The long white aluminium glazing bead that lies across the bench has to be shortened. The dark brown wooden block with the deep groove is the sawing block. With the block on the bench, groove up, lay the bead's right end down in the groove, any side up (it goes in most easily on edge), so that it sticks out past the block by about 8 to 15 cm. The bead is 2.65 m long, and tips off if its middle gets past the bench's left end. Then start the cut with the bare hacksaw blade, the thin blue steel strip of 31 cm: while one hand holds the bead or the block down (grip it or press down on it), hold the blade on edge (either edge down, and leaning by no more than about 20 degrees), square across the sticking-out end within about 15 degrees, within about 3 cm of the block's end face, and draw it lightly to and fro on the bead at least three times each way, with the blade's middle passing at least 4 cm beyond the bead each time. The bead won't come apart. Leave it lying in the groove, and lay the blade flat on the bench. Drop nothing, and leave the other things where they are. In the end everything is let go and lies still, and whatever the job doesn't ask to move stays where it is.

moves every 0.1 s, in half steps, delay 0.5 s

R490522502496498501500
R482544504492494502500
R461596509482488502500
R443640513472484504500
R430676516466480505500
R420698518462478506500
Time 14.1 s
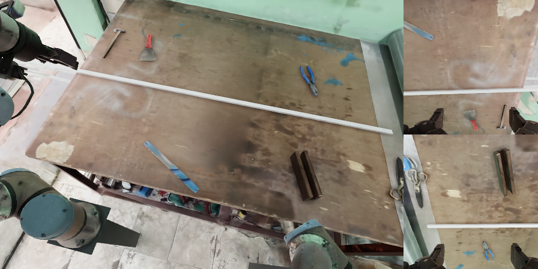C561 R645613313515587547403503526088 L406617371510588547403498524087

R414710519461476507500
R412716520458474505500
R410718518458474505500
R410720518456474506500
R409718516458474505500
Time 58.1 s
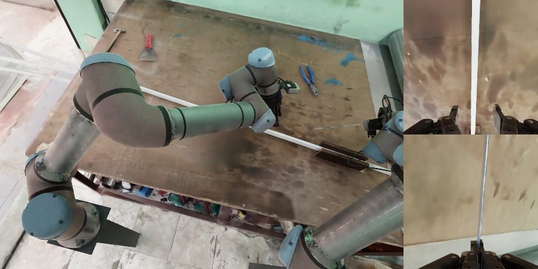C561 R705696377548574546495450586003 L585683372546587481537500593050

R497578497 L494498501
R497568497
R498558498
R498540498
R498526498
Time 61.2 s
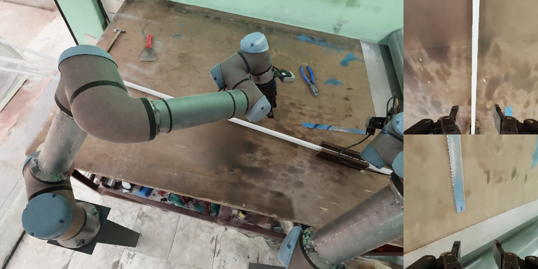C561 R702686368554573542514443581050 L580676374546587481537501593050

hold
hold
hold
hold
hold
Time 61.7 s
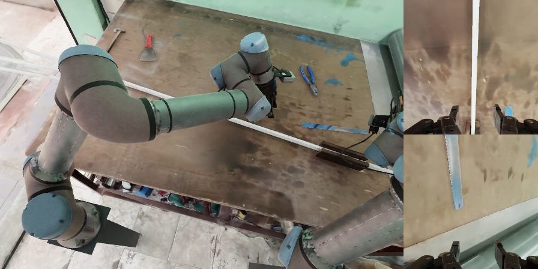C561 R702683367554573542514443581050 L580676374546587481537501593050

hold
hold
hold
hold
hold
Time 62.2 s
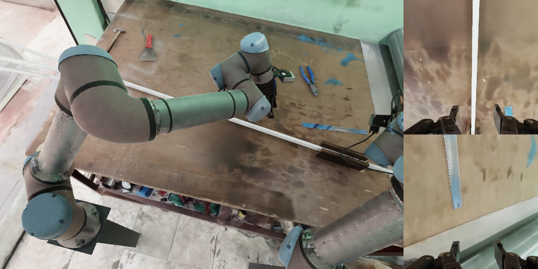C561 R702683367554573542514443581050 L580676374546587481537501593050

hold
hold
hold
hold
hold
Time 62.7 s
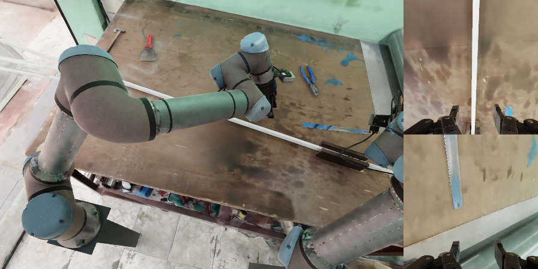C561 R702683367554573542514443581050 L580676374546587481537501593050

done
